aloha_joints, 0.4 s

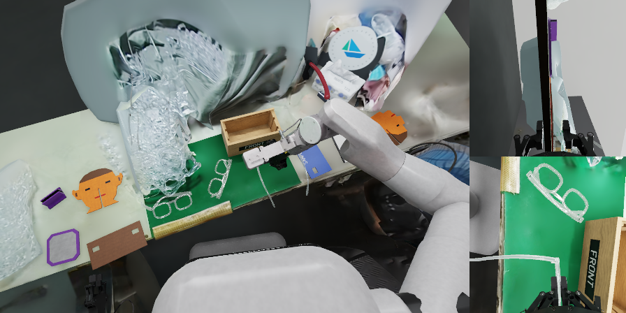R joints 47 49 -56 -109 -7 31 74, 382 -119 115, 10 36 -93, 95 25 20, 4. L joints 57 8 -27 -78 -98 25 -65, 123 433 2, 100 8 -1, 1 0 100, 27. Camera 119 20 844, 37 -5 -93, -15 -99 0
[1.001, 0.136, -0.466, -1.369, -1.709, 0.440, -1.128, 0.38, 0.827, 0.857, -0.975, -1.903, -0.127, 0.549, 1.290, 0.05]

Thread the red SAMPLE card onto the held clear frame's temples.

[0.968, 0.136, -0.471, -1.412, -1.739, 0.439, -1.041, 0.36, 0.827, 0.857, -0.975, -1.903, -0.127, 0.549, 1.290, 0.00]
